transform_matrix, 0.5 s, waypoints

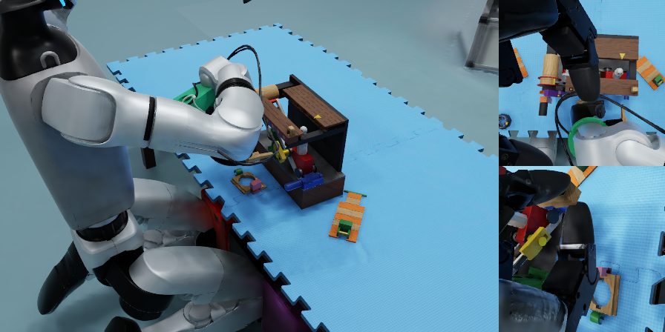R 261 -98 138, 23 -86 -46, -10 45 -89, 11, tips 8 78 123, 4 98 117, -42 46 51. L 287 -7 398, -62 -40 -67, -76 50 41, 51, tips -8 -57 130, -9 -116 125, -46 -48 60. Camera -94 -681 655, 41 67 -62, 85 -53 0
right matrix: -0.967 -0.099 0.234 0.261 -0.253 0.450 -0.856 -0.098 -0.020 -0.887 -0.461 0.138; gripper: 0.011; thumb: 0.008 0.078 0.123; index: 0.004 0.098 0.117; middle: -0.042 0.046 0.051
left matrix: -0.176 -0.761 -0.624 0.287 -0.765 0.505 -0.399 -0.007 0.619 0.407 -0.671 0.398; gripper: 0.051; thumb: -0.008 -0.057 0.130; index: -0.009 -0.116 0.125; middle: -0.046 -0.048 0.060

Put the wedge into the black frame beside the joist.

right matrix: -0.970 -0.049 0.238 0.266 -0.243 0.269 -0.932 -0.107 -0.019 -0.962 -0.272 0.173; gripper: 0.000
left matrix: -0.177 -0.760 -0.626 0.287 -0.766 0.505 -0.398 -0.006 0.618 0.409 -0.671 0.398; gripper: 0.057; thumb: -0.008 -0.058 0.130; index: -0.009 -0.115 0.125
